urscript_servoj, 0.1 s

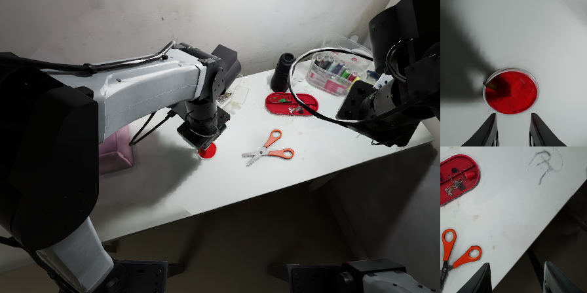R joints 7 73 65 -62 14 34, 279 -238 189, 36 -21 -91, -50 -87 0, 40. L joints -30 111 78 -57 0 -80, 304 53 50, -1 1 -100, 76 -65 -1, 26. Camera 48 5 569, 42 3 -91, 2 -100 -2
servoj([0.1175, 1.2826, 1.1423, -1.0855, 0.2497, 0.5960]) # right
rq_move(151) # right
servoj([-0.5221, 1.9424, 1.3557, -0.9908, 0.0004, -1.3935]) # left
rq_move(187) # left

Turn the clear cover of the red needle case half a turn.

rq_move(147) # right
servoj([-0.5235, 1.9412, 1.3584, -1.0040, -0.0023, -1.3947]) # left
rq_move(188) # left
